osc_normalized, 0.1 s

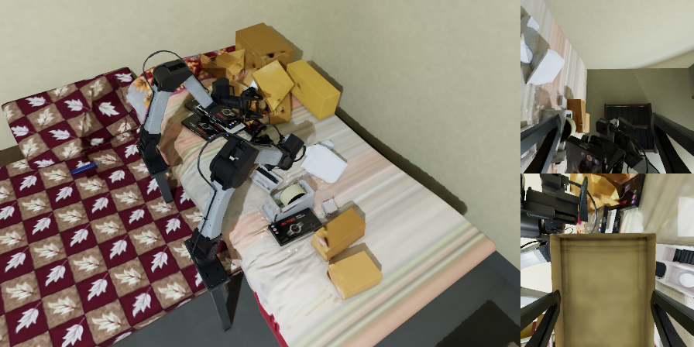R 384 -4 220, -4 92 -40, 25 -38 -89, 96. L 491 171 267, 66 -75 -1, 1 -1 100, 98. Camera -81 -777 1150, 33 55 -77, 86 -52 0

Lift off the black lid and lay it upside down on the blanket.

[-0.058, 0.029, -0.023, -0.084, -0.140, 0.143, -0.90, -0.001, -0.003, 0.000, 0.000, 0.000, 0.000, -1.00]
